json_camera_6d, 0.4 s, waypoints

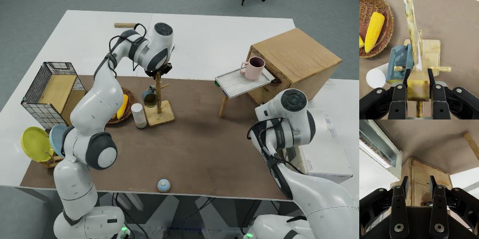R 407 -25 967, 22 9 97, -87 -43 24, 38. L -115 -219 1118, -17 33 93, 94 -23 26, 26. Camera 1126, -1 -55 -83
{"right": {"position": [0.407, -0.025, 0.967], "rotation": [-0.443, 0.896, 0.020, -0.869, -0.435, 0.238], "gripper": 0.038}, "left": {"position": [-0.115, -0.219, 1.118], "rotation": [-0.298, -0.914, 0.275, 0.939, -0.230, 0.256], "gripper": 0.026}}

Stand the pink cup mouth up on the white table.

{"right": {"position": [0.407, -0.025, 0.967], "rotation": [-0.443, 0.896, 0.020, -0.869, -0.434, 0.237], "gripper": 0.038}, "left": {"position": [-0.117, -0.222, 1.120], "rotation": [-0.324, -0.907, 0.270, 0.929, -0.252, 0.271], "gripper": 0.000}}
